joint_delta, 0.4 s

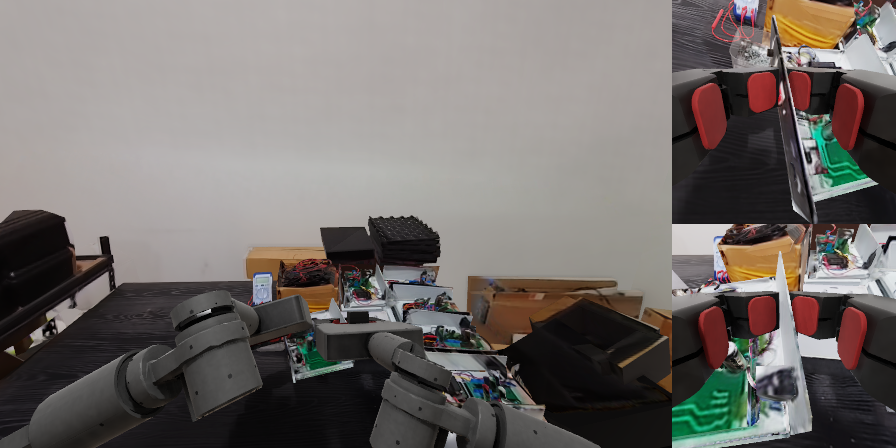R joints 157 -105 21 70 4 -74 -114, 820 -11 134, 86 21 -46, 20 -98 -6, 2. L joints -141 -103 154 -94 6 103 -80, 774 124 139, 79 -5 -61, 12 -97 23, 2. Torso joints 396. Base. Camera 116 1 606, 96 1 -28, 2 -100 3

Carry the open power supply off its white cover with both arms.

R474497510512483509480498 L521500523473525536474498 B500500500
